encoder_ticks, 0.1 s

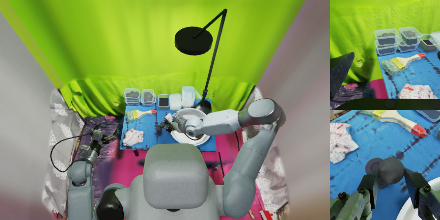R joints 52 61 -110 114 111 -2 16, 489 29 110, 44 54 -72, 78 -63 0, 34. L joints 99 -62 -73 -135 -39 34 25, 423 327 248, 93 -26 -26, -27 -96 -1, 101. Camera -104 22 1216, 54 -1 -84, -3 -100 -1
2636,2736,794,3340,3307,2024,2225,34,3177,1339,1221,515,1604,2438,2332,101

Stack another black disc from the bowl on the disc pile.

2619,2739,798,3344,3288,2054,2228,26,3177,1339,1221,515,1604,2438,2332,101
